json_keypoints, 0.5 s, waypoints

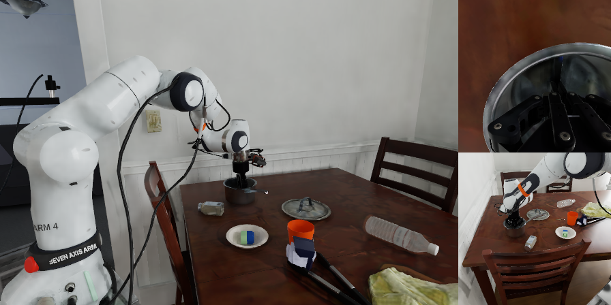R 720 130 24, 4 -3 -100, -58 -82 0, 6. Camera -110 -617 494, 69 69 -23, 70 -71 -3
{"arm": {"points": [715.5, 133.2, 143.9, 727.9, 140.3, 24.1, 712.6, 118.8, 24.1]}}

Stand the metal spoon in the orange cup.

{"arm": {"points": [698.6, 113.7, 253.4, 713.5, 111.7, 133.9, 701.4, 95.8, 134.4]}}
